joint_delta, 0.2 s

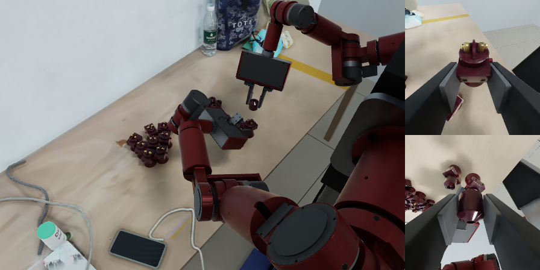R joints 149 -105 49 70 54 -101 -43, 381 -82 181, -11 46 -88, -97 -23 0, 28. L joints -125 -108 132 -48 -67 71 81, 377 -24 103, -32 -77 -55, -92 38 0, 33. Camera 77 584 895, 38 -50 -78, -79 -61 0

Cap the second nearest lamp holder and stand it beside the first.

R520466481437516519450488 L501501501496501500498487
